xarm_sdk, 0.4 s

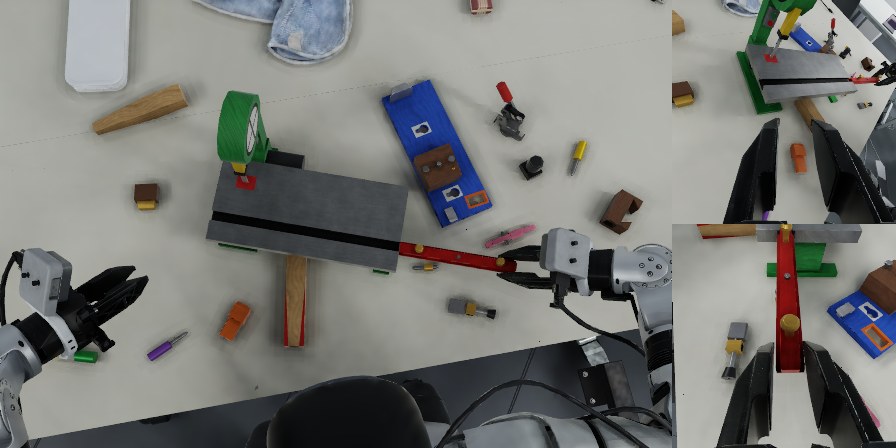R 203 -242 61, 32 80 -51, 93 -38 -1, 18. L 266 202 160, 46 -79 -41, -66 -61 43, 21. Camera 81 8 926, 25 -5 -97, -21 -98 0
right.set_servo_cartesian([203.4, -242.4, 61.0, -179.1, -59.2, 67.1])
right.set_gripper_position(185)
left.set_servo_cartesian([266.2, 201.5, 160.4, 133.9, -53.4, -7.3])
left.set_gripper_position(214)

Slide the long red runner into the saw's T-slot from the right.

right.set_servo_cartesian([207.4, -233.5, 60.3, -178.9, -59.1, 66.8])
right.set_gripper_position(0)
left.set_servo_cartesian([266.3, 201.5, 160.6, 133.8, -53.5, -7.2])
left.set_gripper_position(217)
